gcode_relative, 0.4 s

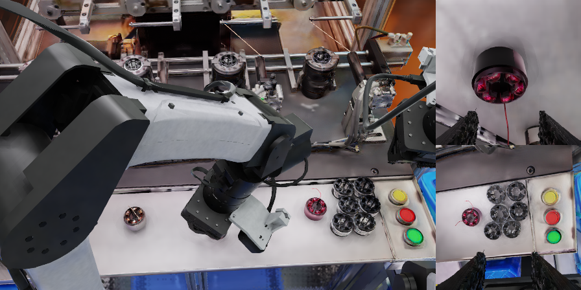R 176 -217 181, 24 7 -97, -17 -98 -11, 37. L 175 63 41, 12 32 -94, -86 51 7, 48. Camera -117 56 622, 60 -3 -80, -6 -100 0

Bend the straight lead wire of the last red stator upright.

T1 G91 G1 X0.0 Y0.0 Z0.0 A0.0 B0.0 C0.0 S37.2
T2 G91 G1 X1.9 Y1.8 Z7.1 A-13.4 B6.5 C-0.8 S47.8
